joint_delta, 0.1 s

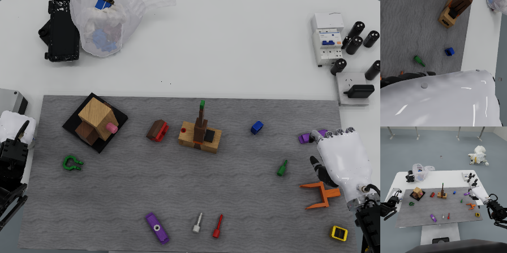R joints 59 -66 -17 115 -115 -33 -43, 404 -249 196, 39 50 -77, 82 18 54, 30, tips -56 113 185, -63 167 204, -63 120 151, -83 124 141, -103 129 132. L joints -57 27 32 -44 83 14 22, 473 447 19, 1 16 -99, 100 -5 0, 45, tips 36 107 188, 38 187 198, 43 127 147, 64 131 139, 85 135 132. Camera 150 3 977, 36 1 -93, 2 -100 0

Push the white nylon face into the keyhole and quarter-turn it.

R500500500500500500500503t500500500i500499500m500500500 L503497498505498501498506t500500500i500500500m500500500
